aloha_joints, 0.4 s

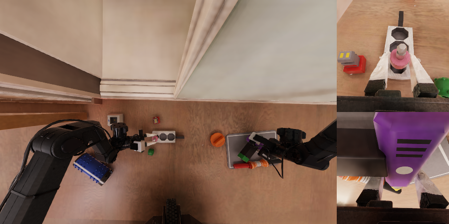R joints -24 125 -45 -42 9 -64, 143 -502 47, -19 -18 -96, 77 -63 -3, 44. L joints -12 137 -55 -71 -55 70, 197 84 66, 2 -93 -38, -100 -3 0, 29. Camera 357 7 605, -3 0 -100, -1 -100 0
[-0.216, 2.386, -0.957, -1.245, -0.963, 1.229, 0.29, -0.411, 2.189, -0.783, -0.734, 0.155, -1.123, 0.44]

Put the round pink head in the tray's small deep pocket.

[-0.218, 2.400, -0.975, -1.244, -0.961, 1.233, 0.00, -0.426, 2.231, -0.835, -0.701, 0.122, -1.121, 0.00]
